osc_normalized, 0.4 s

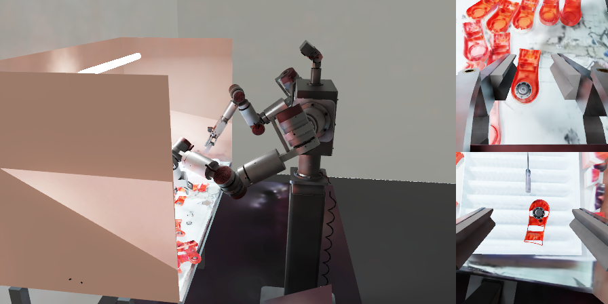R 487 -248 126, 51 5 -86, 15 -99 3, 81. L 522 138 57, 8 -69 -72, -99 -11 0, 41. Camera 79 1766 863, 13 -93 -34, -99 -14 0

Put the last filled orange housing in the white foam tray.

[-0.458, -0.119, 0.142, 0.040, 0.023, 0.038, -1.00, 0.002, -0.011, -0.027, 0.002, -0.004, 0.008, -0.02]
